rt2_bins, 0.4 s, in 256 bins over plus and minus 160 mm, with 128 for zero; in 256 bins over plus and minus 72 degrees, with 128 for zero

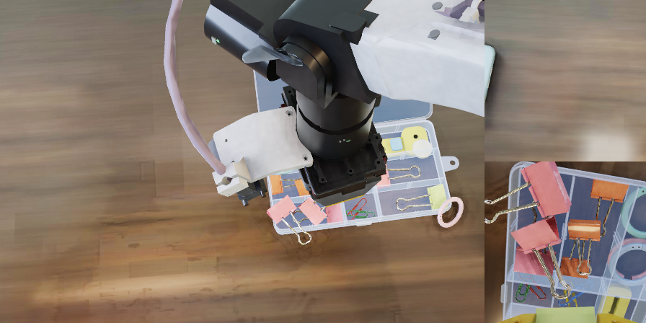R 251 -50 72, -2 -2 -100, 98 22 -3, 23. L 270 354 321, 48 -1 -88, -1 -100 1, 94. Camera 12 17 707, 37 1 -93, -7 -100 -4

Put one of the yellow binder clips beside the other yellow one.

0 115 90 133 129 130 116 201 128 128 128 128 128 128 0
